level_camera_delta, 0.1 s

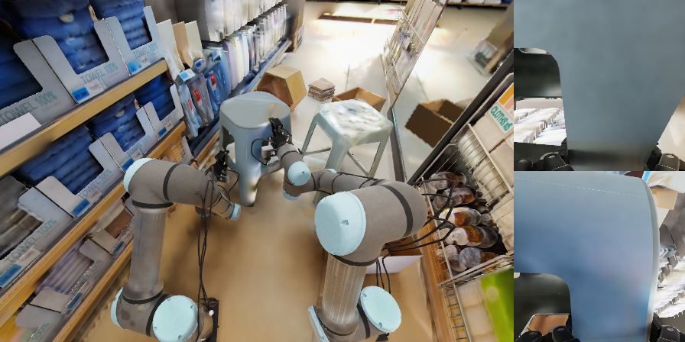R 58 536 770, -28 0 96, 0 -100 0, 71. L -161 764 815, 37 12 92, -4 99 -11, 76. Camera 969, 0 73 68, 100 1 0

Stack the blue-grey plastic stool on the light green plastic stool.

R500493500500500500459 L500494500500500500460
